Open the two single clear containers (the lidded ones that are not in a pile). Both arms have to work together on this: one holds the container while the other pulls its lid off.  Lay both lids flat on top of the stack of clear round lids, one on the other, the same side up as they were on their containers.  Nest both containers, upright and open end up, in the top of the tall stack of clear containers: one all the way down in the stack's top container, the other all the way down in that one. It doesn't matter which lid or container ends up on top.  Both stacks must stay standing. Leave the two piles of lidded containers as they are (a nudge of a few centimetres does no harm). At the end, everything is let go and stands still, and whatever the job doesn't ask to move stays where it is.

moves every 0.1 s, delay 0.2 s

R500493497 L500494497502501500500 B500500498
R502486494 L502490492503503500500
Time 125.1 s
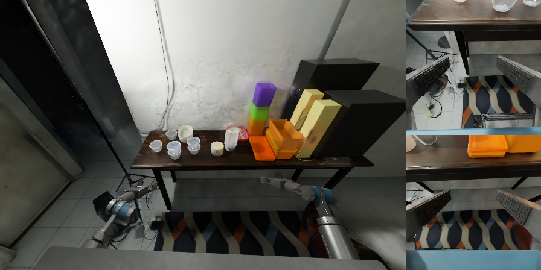C537 R603700389500571571600502498092e606646248 L409707383503567574600498498093e399648238 E500537

R499471486499497498500 L503478485507506499500
R495459478497495497500 L503467479511508498500
R485456470494488494500 L503458473513510498500
R474456465491481491500 L504451470515511498500
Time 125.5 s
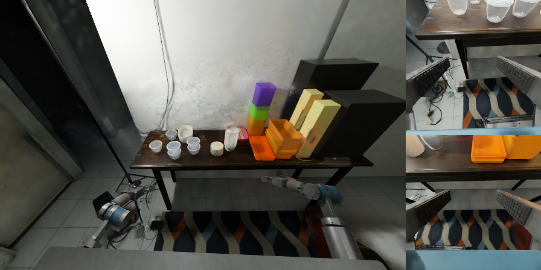C537 R600688384498572569600501502092e608646249 L409696380509558581600497491093e391646228 E500537

R466461465489475489500 L504449469515511498500
R460469465487472488500 L504450468515512498500
R459471466486471488500 L504456471514511498500
R458470466487471487500 L504462474512509498500
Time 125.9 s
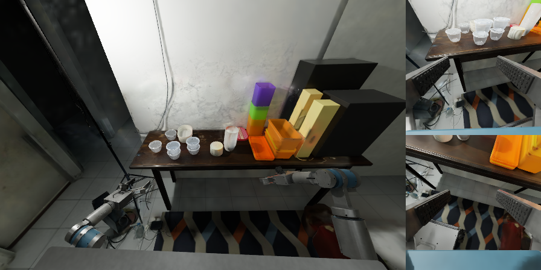C537 R587674370489582556595491531092e612643257 L409675370522540589597498477093e377639213 E500537

R458470467487471487500 L504475482507506499500
R458470466486470488500 L504486488504504500500
R457470466487470488500 L504496493502503500500
R457470466487471488500 L503501495
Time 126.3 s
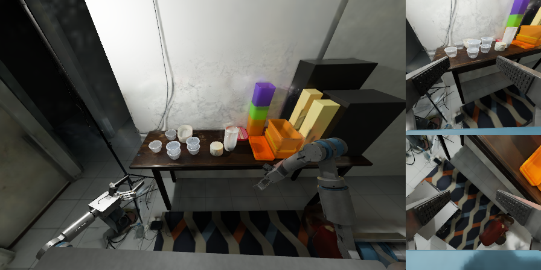C537 R569663355486594531569487571092e608633280 L409661362532525591594500466093e364628203 E500537

R461473469488473488500 L503502497
R465475472489476489500 L503502497
R475482481492483493500 L503502497
R485489489496490496500 L503502497
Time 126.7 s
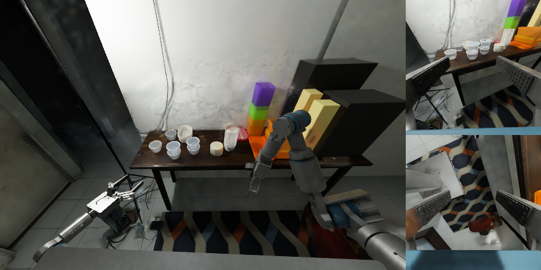C537 R551652341495600507533495594092e594619298 L409660362534524591594501465093e362627203 E500537

R495495496498496498500 L502502498
R499498500 L501501499
hold
hold
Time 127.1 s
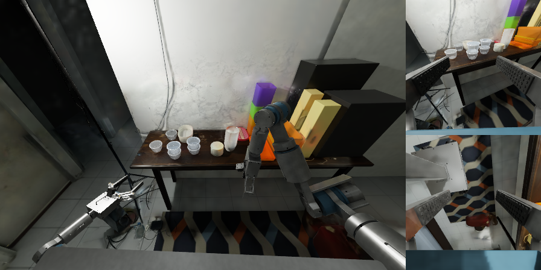C537 R545648336500600500520500598092e587612302 L409660361534524591594501465093e362627203 E500537

hold
B505501500
B510501500
B515502500
B518503500
B519504500
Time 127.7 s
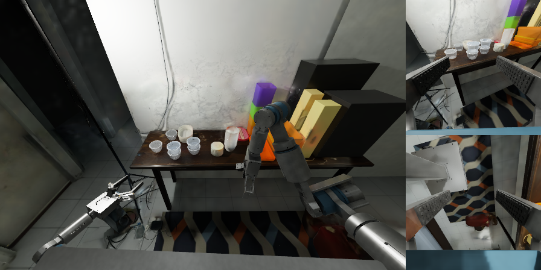C537 R545648337500600500519500598092e586612304 L409660362534524591594501465093e362627204 E500537

B519504500
B519504500
B519504500
B520504500
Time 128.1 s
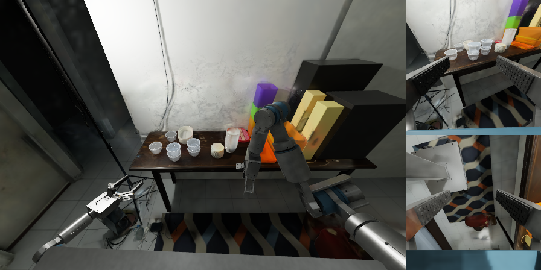C537 R541643338500600500521500598092e581607304 L405655365535524590593501464093e356622207 E500537

B520504500
B520504500
B519504500
B519504500
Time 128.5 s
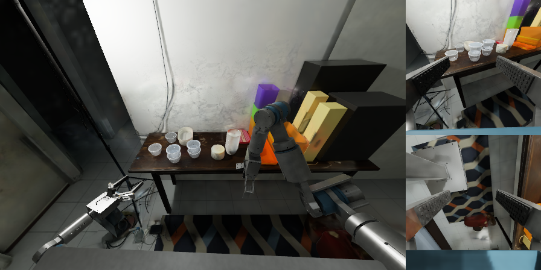C537 R543646335500600500521500598092e584610301 L407658362535524590593501463093e358625204 E500537

B519504500
B519504500
B519504500
B519504500
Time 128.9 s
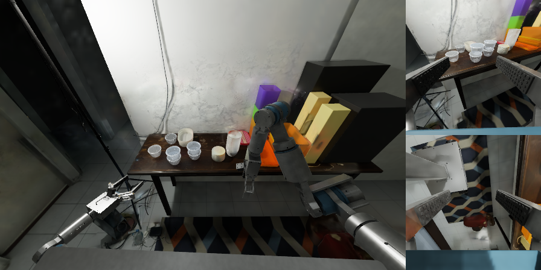C537 R543646336500600500521500598092e584610301 L408658362535524590593501463093e358625204 E500537

B519504500
B520504500
B520504500
B520504500
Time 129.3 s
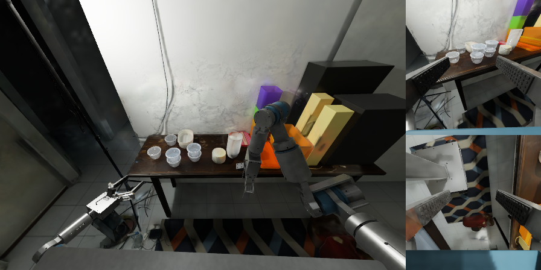C537 R541645332500600500521500598092e581609298 L406657360536524590593501463093e355624203 E500537

B519504500
B519504500
B519504500
B519504500
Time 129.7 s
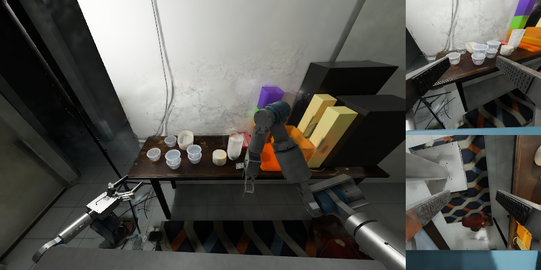C537 R544643339500600500520500598092e585607305 L408655365535524591593501464093e360621206 E500537

B520504500
B520504500
B520504500
B519504500
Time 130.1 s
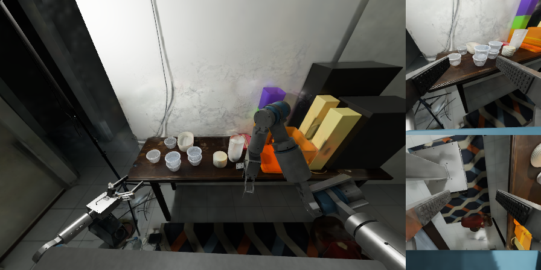C537 R541643342500600500520500598092e582607308 L406655368535524591593501464093e357622210 E500537

B519504500
B519504500
B519504500
B519504500
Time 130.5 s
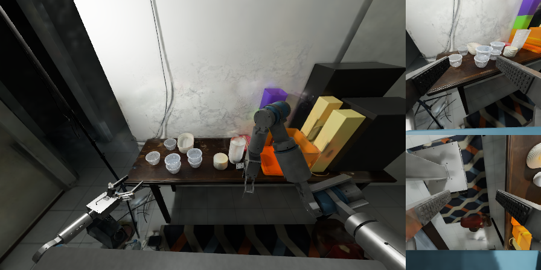C537 R542645338500600500521500598092e582609303 L406657365536524590593501463093e356624207 E500537

B519504500
B519504500
B519504500
B520504500
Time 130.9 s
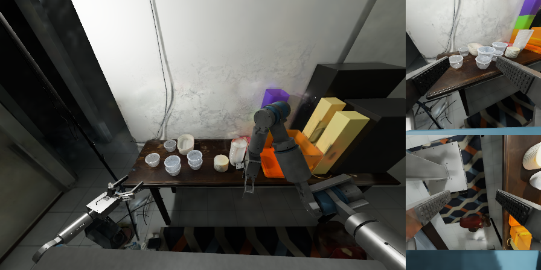C537 R542646337500600500521500598092e583610302 L407658364536524590593501463093e357624206 E500537

B520504500
B520504500
B519504500
B519504500
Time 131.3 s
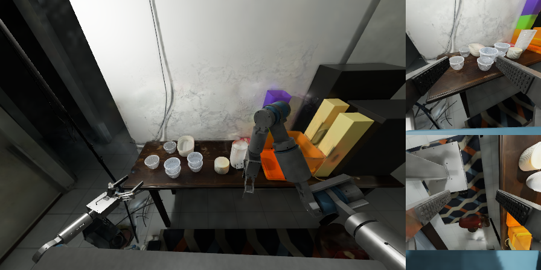C537 R544642338500600500519500598092e586606304 L409654363534524591594501465093e361621205 E500537

B519504500
B519504500
B519504500
B519504500
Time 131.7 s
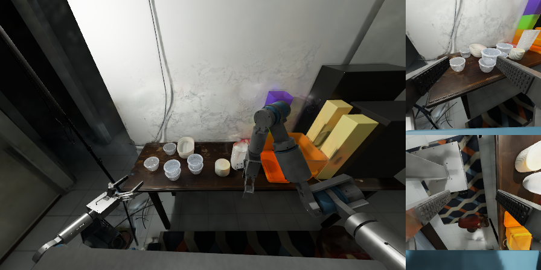C538 R544646332500600500520500598092e585610298 L408658358535524590593501464093e359625200 E500537

B519504500
B520504500
B520503500
B520504500
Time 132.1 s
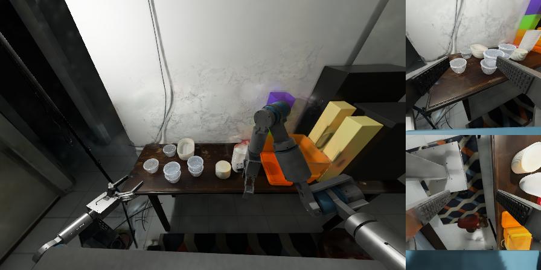C537 R543644334500600500521500598092e584608299 L408656361536524590593501463093e358622203 E500537

B520504500
B519504500
B519504500
B519504500
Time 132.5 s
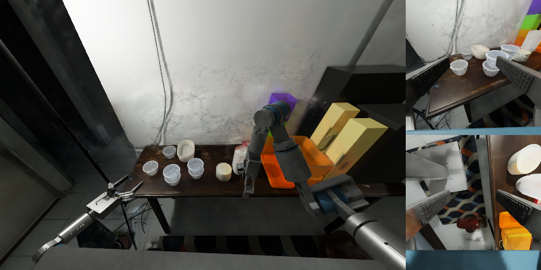C537 R545647338500600500521500598092e586611304 L410659365536524590593501463093e360625207 E500537

B519504500
B519504500
B519504500
B519504500
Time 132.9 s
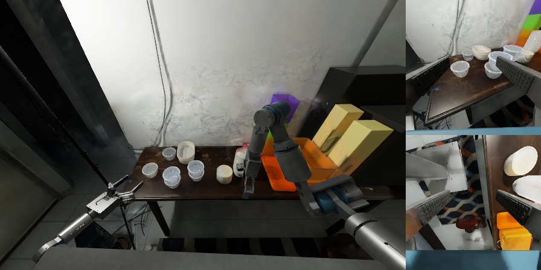C537 R543643340500600500521500598092e584607306 L408655367536524590593501463093e358621210 E500537

B519504500
B520504500
B520504500
B520504500
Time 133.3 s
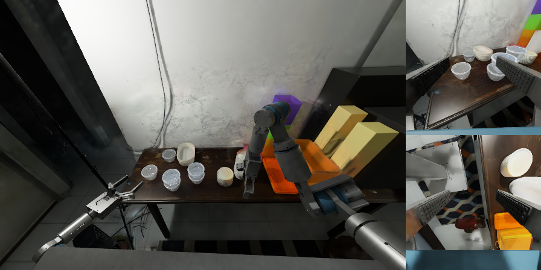C537 R542644339500600500520500598092e583608305 L407656365535524590593501464093e358623207 E500537

B520504500
B519504500
B519504500
B519504500
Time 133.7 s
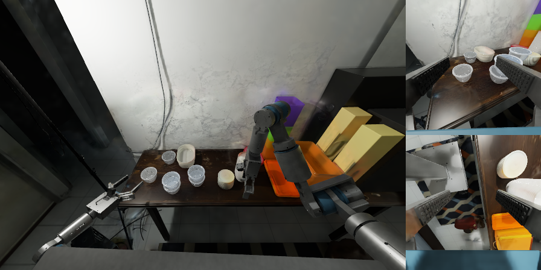C537 R539645339500600500520500598092e580609304 L403657365535524591593501464093e354624207 E500537

B519504500
B519504500
B519504500
B519504500
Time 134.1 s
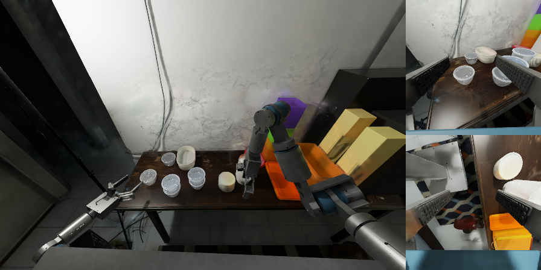C537 R542643339500600500521500598092e583608305 L406656366536524590593501463093e356622209 E500537

B519504500
B520504500
B520504500
B520504500
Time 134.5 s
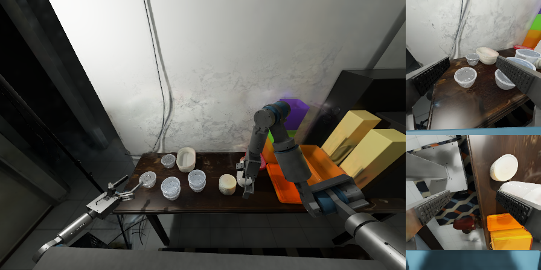C537 R542644336500600500523500597092e582608300 L407656366537524590592501461093e354623209 E500537

B519504500
B519504500
B519504500
B519504500
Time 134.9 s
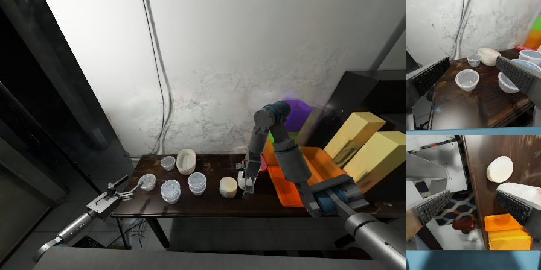C537 R543642340500600500521500598092e584606305 L408654367536524590593501463093e357621210 E500537

B519504500
B519504500
B520503500
B520503500
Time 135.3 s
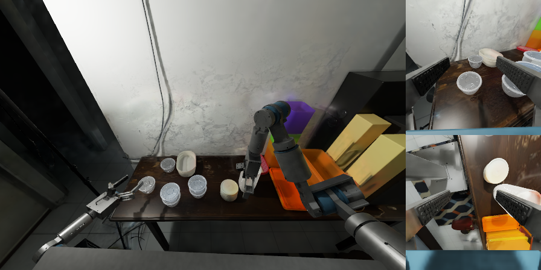C537 R543644340500600500520500598092e584608305 L407656366535524591593501464093e358623208 E500537

B520504500
B515503500
B509503500
hold
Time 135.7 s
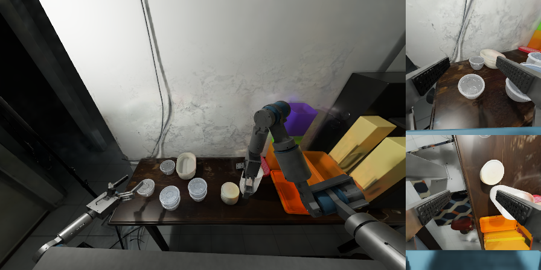C537 R543645337500600500521500598092e584609302 L408657364535524590593501464093e359623205 E500537

hold
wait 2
R495500496 L499507497
R491500492 L499513495
R490500491 L496528489
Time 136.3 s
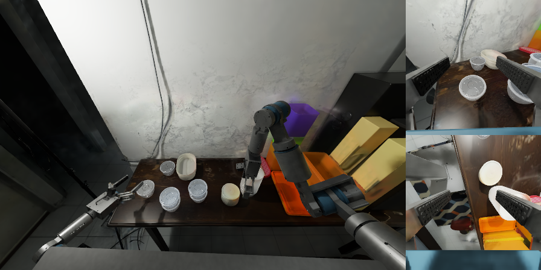C537 R545643338500600500521500598092e585607303 L409655364535524590593501463093e360622206 E500537

R489500491500499500500 L494540483
R493500495 L493546481
R498500498 L494544481
L496531486
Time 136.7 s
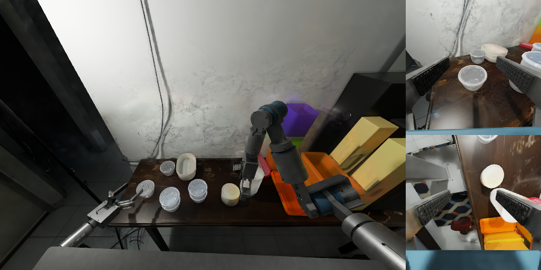C537 R541642335500600500520500598092e583607303 L407668359535524590593501463093e362622204 E500537

L498519492e509504497
L499508497e507503498
L500503499
hold
